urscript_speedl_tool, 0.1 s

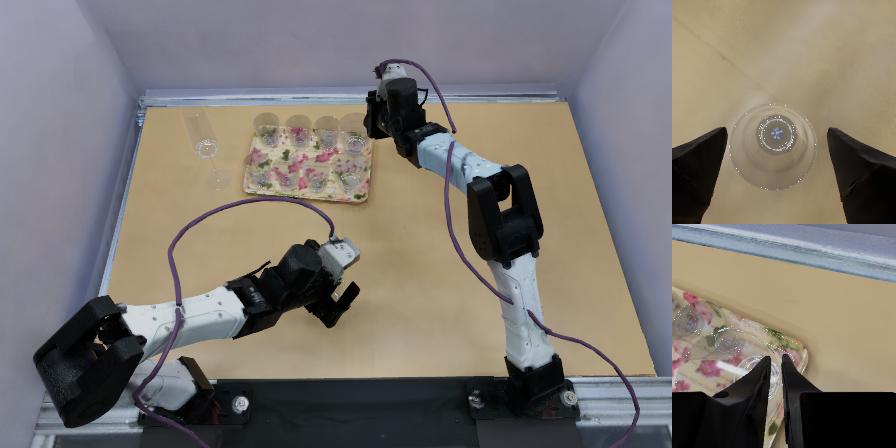R 69 864 767, -37 45 82, 93 16 33, 9. L -15 905 366, 59 64 49, 64 0 -77, 83. Camera 972, -1 87 49, 100 1 0

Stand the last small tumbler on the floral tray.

speedl(in_tool([-0.011, -0.001, 0.002, -0.04, 0.00, 0.01]), a=5) # right
rq_move(255) # right
speedl(in_tool([0.000, 0.000, 0.000, 0.00, 0.00, 0.00]), a=5) # left
rq_move(87) # left
